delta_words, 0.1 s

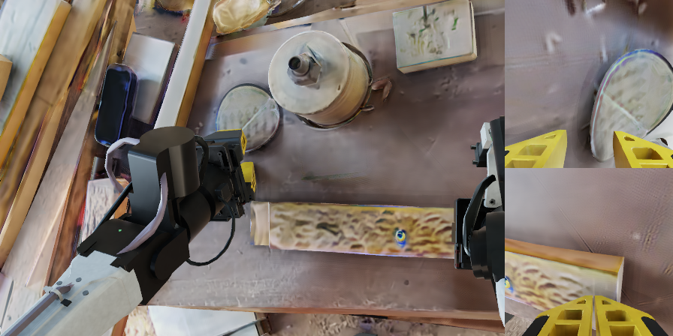R -77 678 -2, -37 93 4, 93 37 -4, 0. L -380 693 97, 0 86 51, 2 -51 86, 30. Camera 713, -46 88 10, 89 46 0

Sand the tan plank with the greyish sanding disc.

R right 6 down 18 near 12 tipnear 2 tipright 2 L left 1 up 6 away 14 tipaway 1 open 1
